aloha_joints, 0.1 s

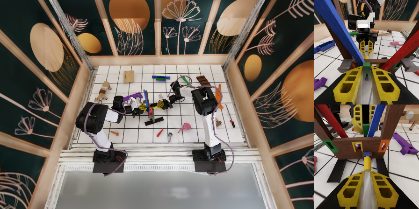R joints 24 129 82 -33 -64 -78, 335 -3 41, -27 86 -43, 95 30 -1, 10. L joints -12 100 27 45 56 24, 303 95 87, 29 -92 -26, -95 -30 0, 13. Camera -182 3 951, 51 1 -86, -1 -100 -1
[-0.217, 1.748, 0.472, 0.786, 0.985, 0.424, 0.14, 0.418, 2.260, 1.440, -0.570, -1.122, -1.365, 0.10]

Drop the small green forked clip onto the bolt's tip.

[-0.216, 1.781, 0.464, 0.834, 0.980, 0.420, 0.00, 0.418, 2.260, 1.440, -0.570, -1.122, -1.365, 0.10]
